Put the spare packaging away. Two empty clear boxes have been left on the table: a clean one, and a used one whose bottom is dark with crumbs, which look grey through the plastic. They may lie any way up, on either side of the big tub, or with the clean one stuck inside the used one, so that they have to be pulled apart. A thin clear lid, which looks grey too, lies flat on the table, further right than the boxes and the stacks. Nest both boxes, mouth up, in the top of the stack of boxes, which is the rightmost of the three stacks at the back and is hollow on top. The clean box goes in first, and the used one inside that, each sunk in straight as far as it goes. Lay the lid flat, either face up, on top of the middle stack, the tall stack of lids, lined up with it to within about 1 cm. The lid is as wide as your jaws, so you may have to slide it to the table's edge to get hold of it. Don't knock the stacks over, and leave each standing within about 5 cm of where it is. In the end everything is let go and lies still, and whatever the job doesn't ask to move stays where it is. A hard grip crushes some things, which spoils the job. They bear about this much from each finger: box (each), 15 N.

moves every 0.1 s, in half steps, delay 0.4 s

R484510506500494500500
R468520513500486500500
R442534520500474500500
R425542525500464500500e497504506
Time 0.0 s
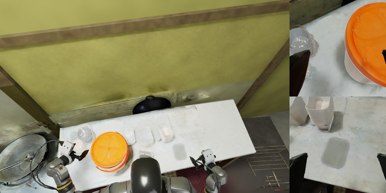C555 R566748325466562571593509537082e566743259 L410726327532560573592499460082e418720264

R407548525499458501500e500504508
R391548523500450503500
R386548520500452503500
R386546515500454500500
R389544509500458497500
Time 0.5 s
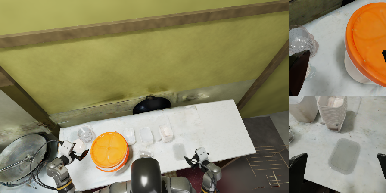C555 R556755328456562565586510549082e565745261 L410726327532560573592499460082e418720264

R388542505502458496500
R388538499503460494500
R390538495503462494500
R391538494502464493500
R393536492502464493500
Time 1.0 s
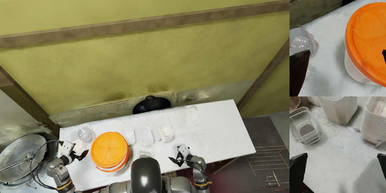C555 R532765332437562546566511575082e564748267 L410726327532560573592499460082e418720264

R401536493502468493500
R411538492502472493500
R429534494502478493500
R443530497502480493500
R466516498502488496500
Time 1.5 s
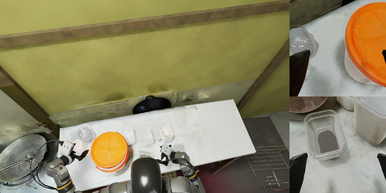C555 R511772332430564531546507589082e562751276 L410726327532560573592499460082e418720264

R480504499503492500500
R489494499
R491492502
R493492501
R493490501
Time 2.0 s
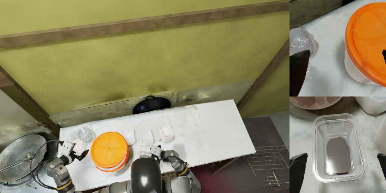C555 R498780331430568520532505595082e558753285 L410726327532560573592499460082e418720264

R493492501
R494494500
R497496500
hold
hold
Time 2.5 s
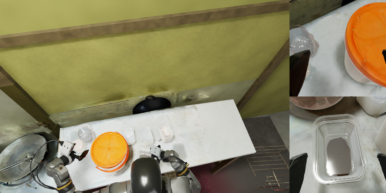C555 R497780331429568520531505595082e558753285 L410726327532560573592499460082e418720264

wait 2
R496504498500492500500
R494506497500482500500
R490514498499484499500
R489518497497492500500
R485520498
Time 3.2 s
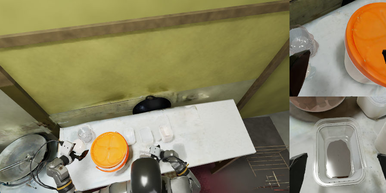C555 R497779331429567520531504595082e557753285 L410726327532560573592499460082e418720264

R484518501
R484518504
R484518504
R484518504
R486520502
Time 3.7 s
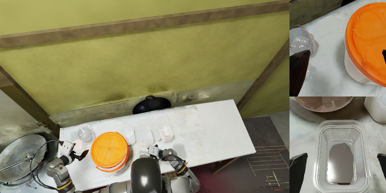C555 R494781331427567514523504597082e557753287 L410726327532560573592499460082e418720264

R491514502
R496508501
hold
hold
hold
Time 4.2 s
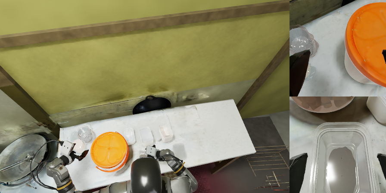C555 R491784332427567514523505597082e554755288 L410726327532560573592499460082e418720264

R500502500499500499495
R500502500499500499495
R500502500499500499495
R501502499500500500495
R501502499500500500495
R500500500500500500495
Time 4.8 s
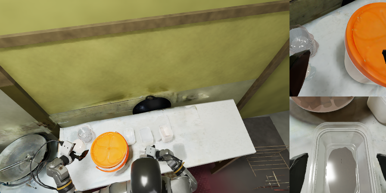C555 R490785332427567514523504597079e554755288 L410726327532560573592499460082e418720264

R501502499500500500495
R501502499500500500495
R500500500500500500495
R501500501499500499495
R503502500499500499508
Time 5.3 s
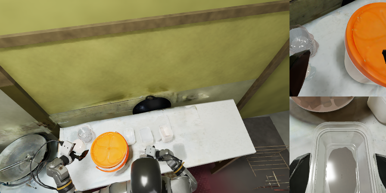C555 R490785332427567514523504597072e554755288 L410726327532560573592499460082e418720264

hold
hold
hold
R500486500
R501470499500500503500
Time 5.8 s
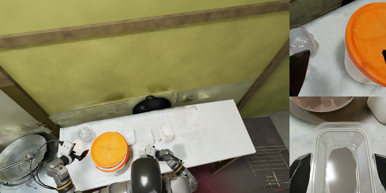C555 R490785332427567514523504597070e554755288 L410726327532560573592499460082e418720264

R502438496495502521500
R500414494491502538500
R500414494490502542500
R500422494491500538500
R499450496495498524500
R497474497498498513500
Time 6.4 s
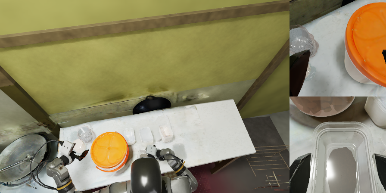C555 R491780332424564514524507597070e554754288 L410726327532560573592499460082e418720264

R496490496
R494492497
R494492497
R494492497
R497494497
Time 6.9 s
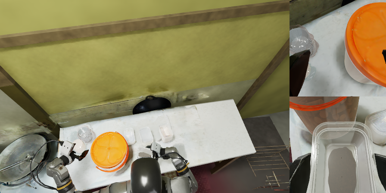C555 R491769331414550512523516596070e555755287 L410726327532560573592499460082e418720264

R499496499
hold
hold
hold
R501478499498500510500 L522504504503504494500
R503456497495502521500 L542506508506510492500
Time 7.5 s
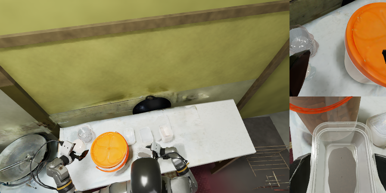C555 R491768331413549511522516596070e555755287 L410726327532560573592499460082e418720264

R506420495488502538500 L586506514509524481500
R509396492485502549500 L617504518508536473500
R512370489480502559500 L642498514504548466500e499512514
R515358489479500563500 L652492510500558465500e496498522
R515368489480500559500 L653484501497562464500
R516384488481498553500 L646478497496564466500
R513416491484500539500 L631480489491560470500
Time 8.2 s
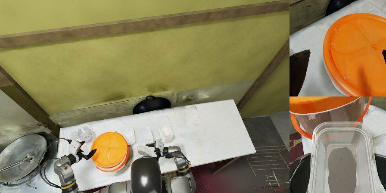C555 R491753330404527510518528594070e552756286 L424727330549551571585492447082e418724265

R509438492489498529500 L620480486490558474500
R506472495492498515500 L607482484488552478500
R500490497497498506500 L600484482487550480500
R499500499 L587494483484546482500
Re520498495 L579500482484544485500
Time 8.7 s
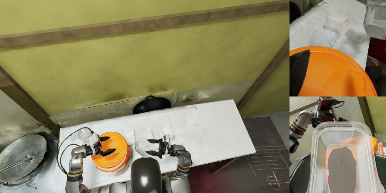C555 R493725328401488510504543590070e543758291 L453722331584537540550476417082e418722274

Re523498495 L564506485483536491500
L552508488487530495500
L529508496490516498500
L513504499494506500500
hold
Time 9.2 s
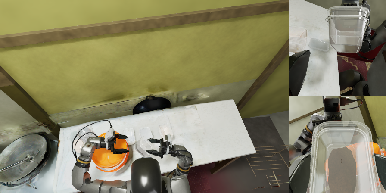C555 R494723328402484511502545590070e541758292 L473718328596526504513468406082e419721287

L503494500
L503494500
L503492500
L501494499
L501496499
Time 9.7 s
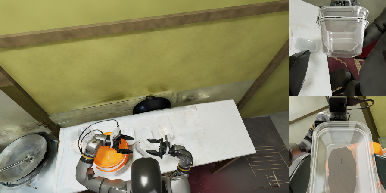C555 R493723328402484509501545589070e543758291 L478720328597525494504462408082e421723293

hold
hold
hold
L513516496501502499492
L529534493502502496492
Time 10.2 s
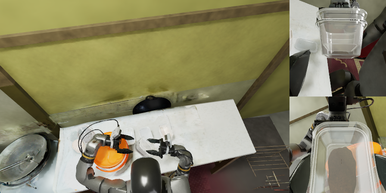C555 R494723328402484509501545589070e543757291 L478719328597525494504463407082e422723293

L540540491502502496495
L546532491
L541518492
L539514492
L522508494
L512504495
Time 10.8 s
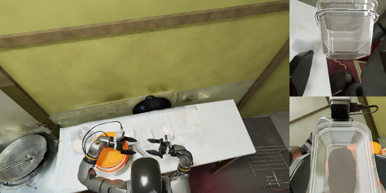C555 R494723328402484510501545589070e543757291 L483724327597523493503462407075e422727293

hold
hold
hold
hold
hold
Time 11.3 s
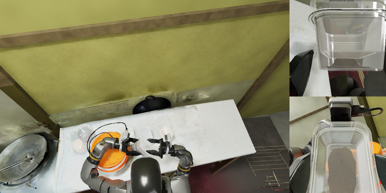C555 R494723328402484510501545589070e543757291 L488726326597523494503463407075e424730295

L500502497500502500495
L500502500500502500495
L500502500500500500495
L499502501501498501495
L497500503501498501495
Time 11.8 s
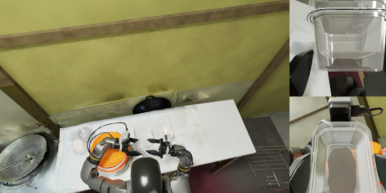C555 R494723328402484510501545589070e543757291 L489726326597523493502463407075e424730295

L499500501500500500495
L499500501500500500495
L499502501500500500495
L500500500500500500495
L500500500500500500495
